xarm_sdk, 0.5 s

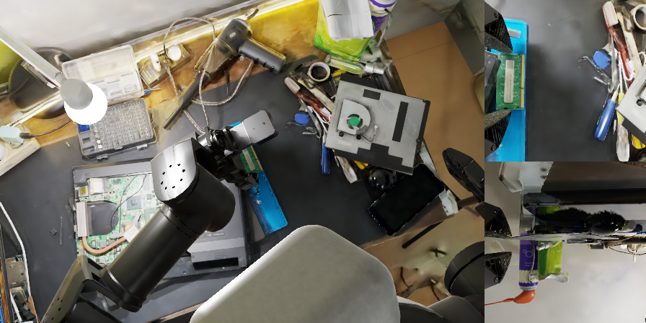R 207 -467 45, 96 29 -2, 2 1 100, 16. L 368 -88 34, 0 -40 -92, -100 1 0, 68. Camera 159 16 1155, 18 -8 -98, -40 -91 0
right.set_servo_cartesian([207.3, -467.5, 45.2, 91.1, 0.3, 106.6])
right.set_gripper_position(144)
left.set_servo_cartesian([367.9, -88.0, 34.2, 180.0, -23.3, -90.4])
left.set_gripper_position(626)

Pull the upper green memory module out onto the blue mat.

right.set_servo_cartesian([207.3, -467.3, 45.0, 91.0, 0.4, 106.7])
right.set_gripper_position(147)
left.set_servo_cartesian([367.1, -86.6, 21.9, 180.0, -23.0, -89.4])
left.set_gripper_position(572)
